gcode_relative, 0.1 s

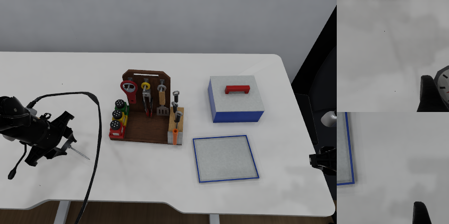R 206 -353 158, 33 0 -94, -1 -100 0, 36. L 271 269 79, 20 -14 -97, 82 -52 24, 33. Camera 9 -10 634, 56 1 -83, 2 -100 0

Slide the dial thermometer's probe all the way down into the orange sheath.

T1 G91 G1 X0.0 Y0.0 Z0.0 A0.0 B0.0 C0.0 S37.0
T2 G91 G1 X3.7 Y-10.3 Z4.2 A1.7 B-3.3 C-5.6 S0.0
